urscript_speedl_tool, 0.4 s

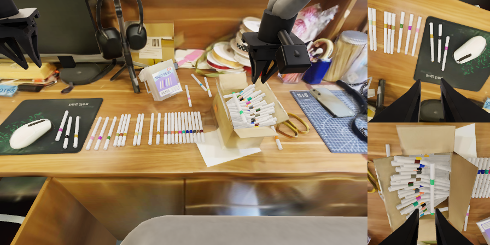R 173 227 366, 1 100 1, -100 1 -4, 18. L -324 184 360, 0 100 0, -96 0 -29, 23. Base. Camera 441, 0 71 70, 100 0 0

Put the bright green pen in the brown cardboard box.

speedl(in_tool([0.000, 0.008, -0.005, -0.01, -0.01, -0.02]), a=5) # right
rq_move(201) # right
speedl(in_tool([0.000, 0.000, 0.000, 0.00, 0.00, 0.00]), a=5) # left
rq_move(188) # left
set_base([0.000, 0.000, 0.000])
